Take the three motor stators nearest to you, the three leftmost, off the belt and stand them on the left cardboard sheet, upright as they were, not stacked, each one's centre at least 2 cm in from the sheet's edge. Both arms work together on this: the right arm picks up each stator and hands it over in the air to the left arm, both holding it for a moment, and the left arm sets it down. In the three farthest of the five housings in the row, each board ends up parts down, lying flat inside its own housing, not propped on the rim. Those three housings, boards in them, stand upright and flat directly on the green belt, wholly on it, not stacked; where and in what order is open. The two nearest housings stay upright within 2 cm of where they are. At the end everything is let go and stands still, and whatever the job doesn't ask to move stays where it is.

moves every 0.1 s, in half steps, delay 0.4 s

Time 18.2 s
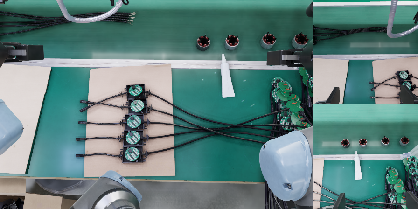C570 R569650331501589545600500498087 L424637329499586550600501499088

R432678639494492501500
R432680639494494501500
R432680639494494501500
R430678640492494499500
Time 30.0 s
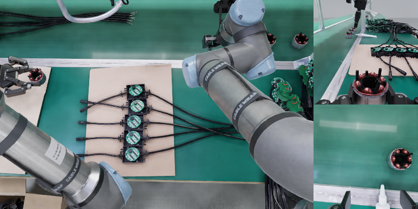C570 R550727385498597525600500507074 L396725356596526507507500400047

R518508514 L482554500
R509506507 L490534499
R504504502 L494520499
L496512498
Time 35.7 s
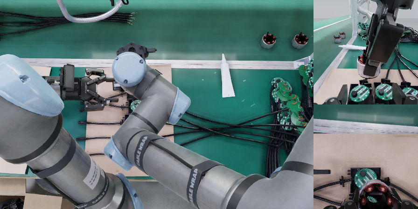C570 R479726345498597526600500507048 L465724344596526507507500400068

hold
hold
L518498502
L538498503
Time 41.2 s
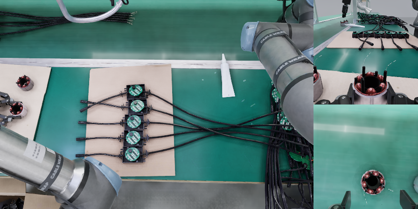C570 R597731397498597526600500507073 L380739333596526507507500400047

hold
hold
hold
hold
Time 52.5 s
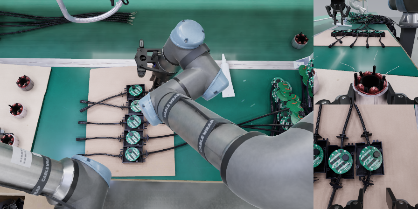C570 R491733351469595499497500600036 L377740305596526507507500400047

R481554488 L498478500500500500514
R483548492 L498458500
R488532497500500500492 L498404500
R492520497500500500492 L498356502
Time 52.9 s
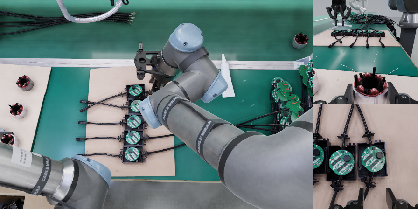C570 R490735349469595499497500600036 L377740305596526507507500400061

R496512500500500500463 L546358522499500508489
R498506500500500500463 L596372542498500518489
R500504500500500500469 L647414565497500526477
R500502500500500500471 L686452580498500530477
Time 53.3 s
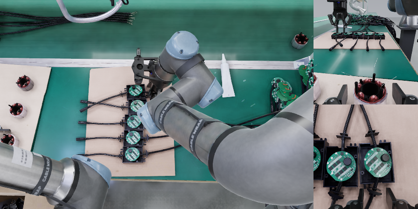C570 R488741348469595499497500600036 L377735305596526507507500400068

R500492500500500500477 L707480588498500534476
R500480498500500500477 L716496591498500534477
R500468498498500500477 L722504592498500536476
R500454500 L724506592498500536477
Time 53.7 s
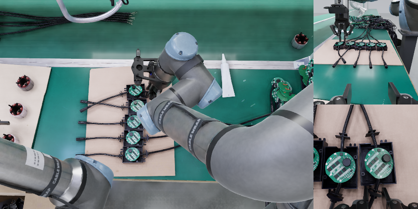C570 R488742348469595499497500600023 L385720310595531507507500400057

R498450502 L726508593498500536475
R498450502 L727508591500500536476
R498462502 L729518585500500534478
R500472502 L730526577500500530480
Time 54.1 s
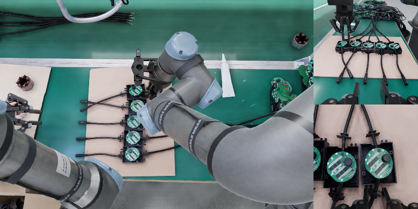C570 R488741348469595499497500600023 L410718321589545506507499400033

R500482502 L718536559499500522492
R500488502 L704544544500500514492
R500492502 L664540526501500508500
R500494502 L627536516
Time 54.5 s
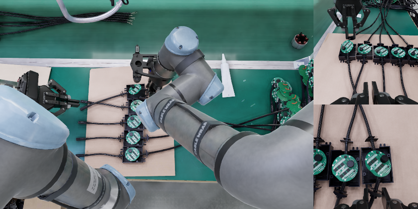C570 R488736348469595498497501600023 L437720332581558506507499400008

R500494502 L582524508
R500496502 L550516502
L528508501
L514504500
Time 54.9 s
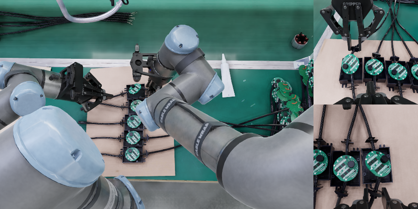C570 R488734348469595498497501600023 L461725339576564506507500400000

L508502499
L504502499
L504502499
hold
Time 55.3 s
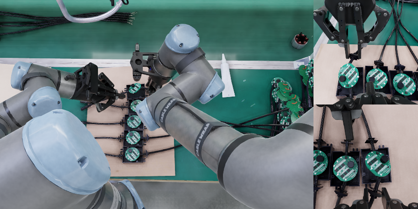C570 R488734348469595499497501600023 L468727339576565506507500400000

hold
hold
hold
hold
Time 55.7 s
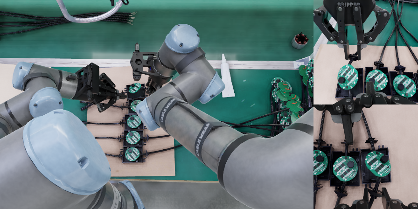C570 R488734348469595499497500600023 L469727339576565506507500400000

L516504500500494500500
L534508500500488500500
L550516500500484500500
L563520500500482500500
L560526503500484500500
L555528509500490500500
L538520517500494498500
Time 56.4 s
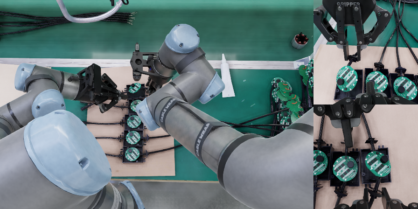C570 R488734348469595499497500600023 L471728339576565507509500400000

L523512523
L509500527
L499488528
L492482531
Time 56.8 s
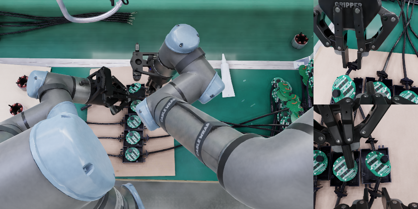C570 R488734348469595499497500600023 L478731340575565512516500401000

L490480531
L490482533
L492486535
L494490535
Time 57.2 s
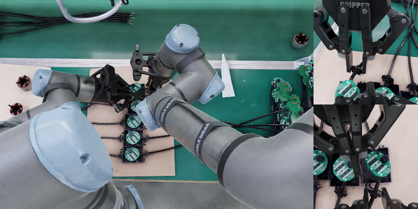C570 R488734348469595499497500600023 L480732342576564513517500401000

L495494538
L497498538
L499502538
L501508536
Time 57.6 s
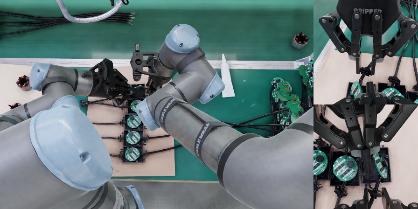C570 R488734348469595499497500600023 L479730346576564513517500401000

L504514533
L507520525
L510522517
L511524511
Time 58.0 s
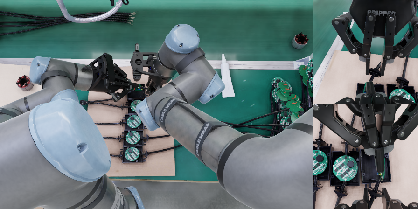C570 R488734348469595499497501600023 L479729350576564513517500401000

L509524509
L501506506
L494488503
L480466496
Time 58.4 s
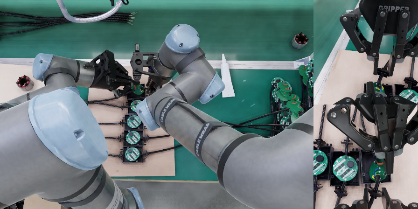C570 R488734348469595499497501600023 L479732353576564513517500401000

L467450490
L461450487
L462454485
L471468488
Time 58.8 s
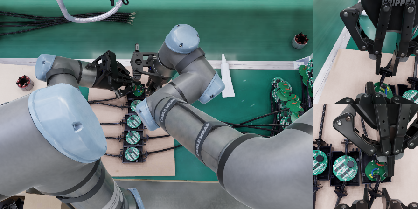C570 R488734348469595499497501600023 L480733354576564513517500401000

L481478492
L488488497
L492492499
L494496501
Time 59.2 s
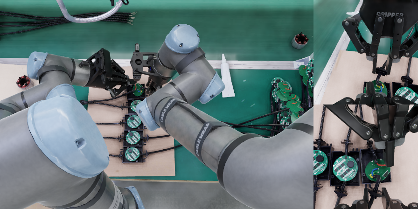C570 R488734348469595499497501600023 L476728352576564513517500401000

L496496501
L496498501
hold
hold
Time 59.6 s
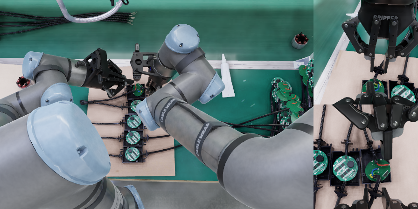C570 R488734348469595499497501600023 L475726352576564513517500401000

hold
hold
hold
R500512498 L508514499500506500500
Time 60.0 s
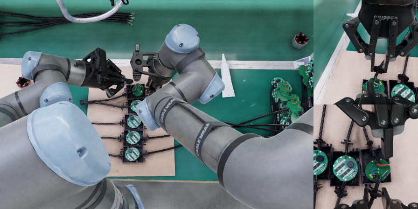C570 R488734348469595499497501600023 L474725352576564513517500401000

R498524498 L514530498500510500500
R499534496 L521546497500516500500
R499542496 L527558497500520500500
R500542496 L525558497500516500500
R500540498 L520554499500512500500
R500530498 L516548498500508500500
R500522498 L512544500
R500514502 L509532505
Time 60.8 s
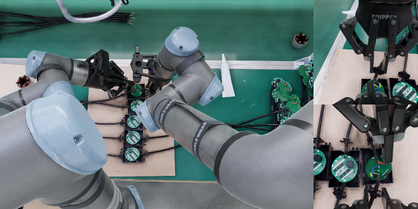C570 R488737348469595499497500600023 L476730352576564509511500401000

R501508504 L507522511
R500506516 L503514523
R498502530 L500506534
R497502538 L499504540
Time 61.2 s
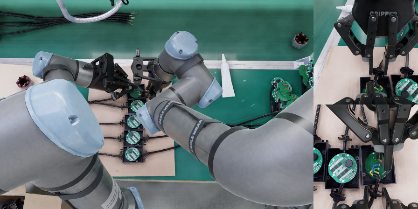C570 R487740348469595499497500600023 L478736352577564506507500400000

R497502542 L499502542
R498502534 L500502532
R499502522 L501502520
R500502514500500500514 L497488508
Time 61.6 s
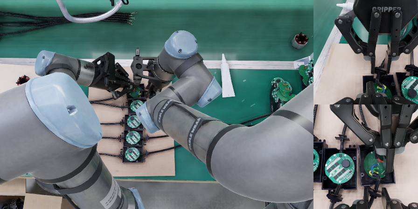C570 R487741349469595499497500600023 L478738354576564505507500400000

R501502506500500498510 L492472497
R507488505500500498511 L486462466
R512472503500500498511 L479454439
R509462505500500512517 L476456388
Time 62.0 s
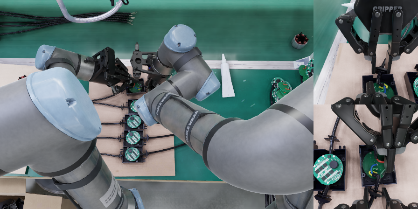C570 R487741353469595499497500600023 L478738358576564506507501400000

R505452507501498526507 L473460345
R495458507498496552522 L473466327
R487468508497494574521 L476472324
R483476510496492582526 L482478355
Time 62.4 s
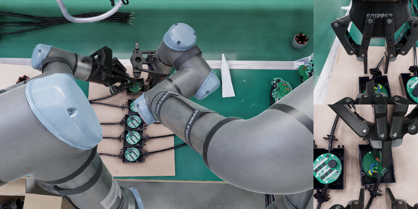C570 R487740354469595498497501600034 L476734355577564505507500400000

R481486510496492584524 L486484385
R485490506497492570517 L493490425
R487492504497494554512 L498496455
R494496501500496536507 L499498476
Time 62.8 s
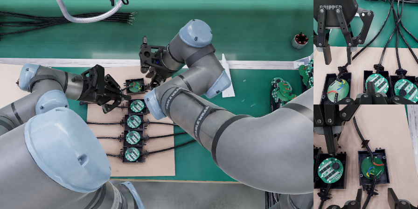C570 R487735355453588497495501600046 L472729336576564505507500400000

R498498500499498522500 L501500488
R500500500500498512500 L501500492
L500500496
L500502496
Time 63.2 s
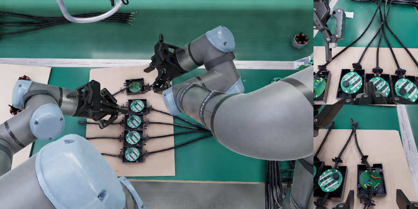C570 R484734356428570494492500600065 L471727326576564505507500400000

hold
hold
hold
hold
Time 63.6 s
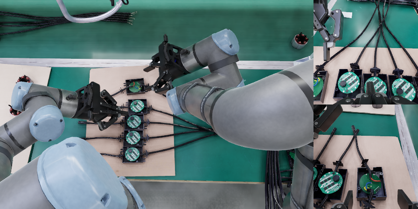C570 R484734356424564493491500600068 L471727325577564505507500400000

hold
R484504496
R468508494500498500500
R453518490498496498500
R439526488
R439534490
R445542491
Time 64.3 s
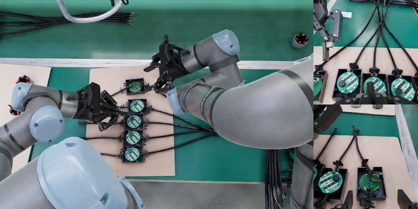C570 R484734356423564493491500600068 L471727324577564505507500400000

R458538495
R472534497
R484524498500498500491
R490514499500500500491
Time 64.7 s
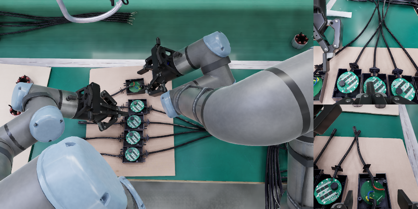C570 R478737354424564492490500599068 L471728324577564505507500400000

R494508499500500500460
R496502501502500500460
R498500502500500500460
R498500502500500500460
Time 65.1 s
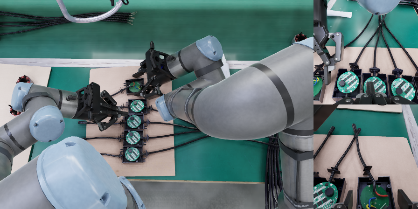C570 R474741354424565491489501599068 L471728324577564505507500400000

R498488500500500500460
R498476500500500500460
R498448500500500500460
R498422500
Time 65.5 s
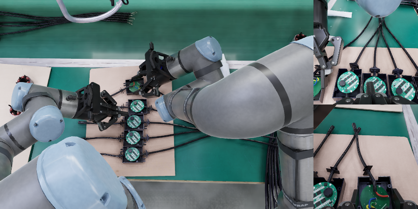C570 R474742354424564492489500599053 L471728325577564505507500400000

R500418500
R500424500
R500444500
R500464500
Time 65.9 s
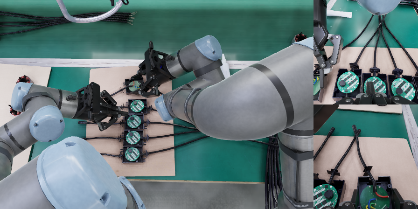C570 R473739354424565491489500599053 L471728325577564505507500400000

R500478500
R500486500
R500492500
R500494500
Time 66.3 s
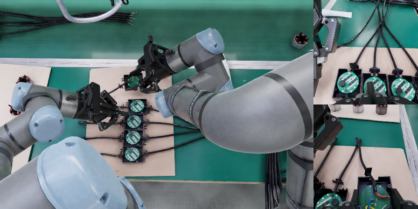C570 R473731354424565491489500599053 L471728325577564505507500400000

R500496500
hold
hold
hold
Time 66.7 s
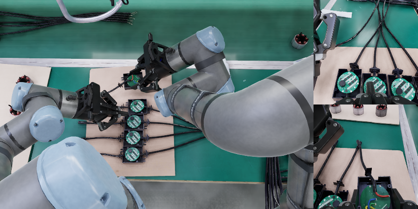C570 R473729354424565491489500599053 L471727325577564505507500400000

hold
hold
R508500517500510500490
R516500534500520500490
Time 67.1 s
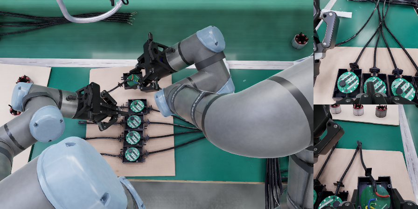C570 R473729354424564492489500599053 L471727325577564505507500400000

R537500577500548500490
R556502614500572500490
R572502646500592500490
R582500667500606502490
R586498680500612502490
R590498687500616502490
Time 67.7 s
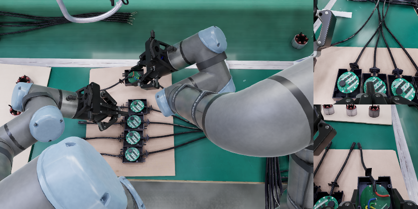C570 R475728358424565498498500600053 L471727325577564505507500400000

R588496696502616502490
R586498700502614502490
R581506693502614502490
R576514685502612502490
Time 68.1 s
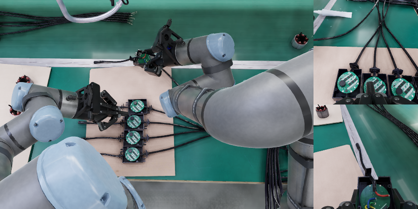C570 R484729377430565529538500593053 L471727325577564505507500400000

R564550635502586502490
R552582587502558502490
R537598541502534500490
R527602509500516500490
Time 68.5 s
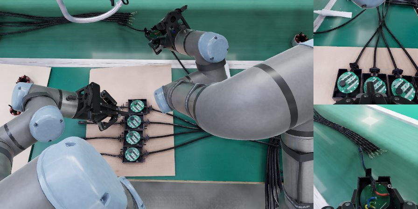C570 R494729400451565558576500564053 L471727325577564505507500400000

R516586498500508500490
R511568495
R507546495
R504530497
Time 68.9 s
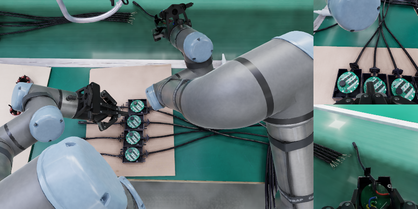C570 R500736413470564570592500540053 L471727325577564505507500400000

R502518498
R502512498
R502508498
R500506498
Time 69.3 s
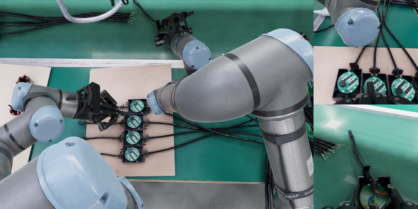C570 R502744413471564571593500538053 L471727325577564505507500400000

hold
hold
hold
hold
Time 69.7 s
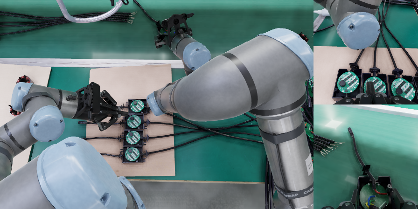C570 R502746413471564571593500538053 L471727325577564505507500400000

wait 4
R500500500500500500514
R500500500500500500512
R500500500500500500512
R500500500500500500512
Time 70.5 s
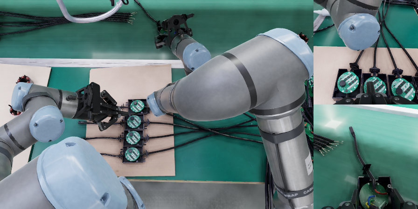C570 R502746413471564571593500537053 L471727325577564505507500400000

R503486494500500500512
R505474491
R517456464
R526438441
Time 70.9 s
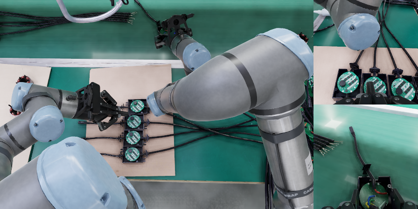C570 R502747413471564571593500537059 L471727325577564505507500400000

R534444418500500500493
R540454404502500500493
R535468416502500500491
R529478429
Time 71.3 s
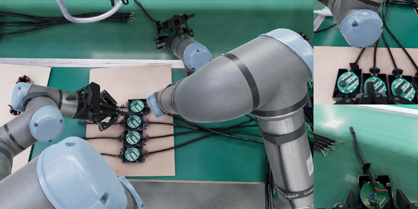C570 R503745411471565571593500538065 L471728325577564505507500400000

R520484454
R511488473
R506492487
R503492494
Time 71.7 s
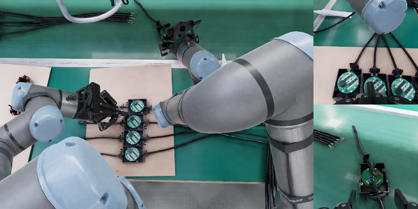C570 R507739400471565571593500538059 L471728325577564505507500400000

R500494498
R500494500
R500496502
hold
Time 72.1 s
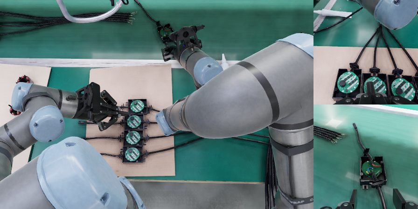C570 R509739396471565571593500538056 L471728325577564505507500400000

hold
hold
hold
R503502508500500500482
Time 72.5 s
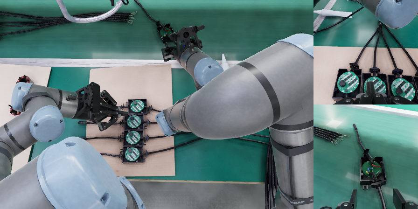C570 R509738395471564571593500538056 L471728325577564505507500400000

R504504513500500500482
R508506517498500500463
R509510521498500500463
R509512521498500500460
R509514523498500500462
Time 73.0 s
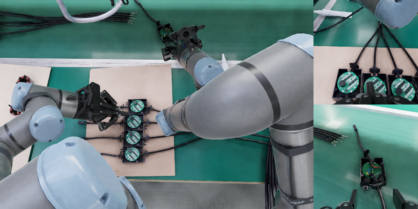C570 R509737396471564571593500538056 L471728325577564505507500400000

R508522517498500500473
R506532513500500500481
R503536506500500500490
R502538502
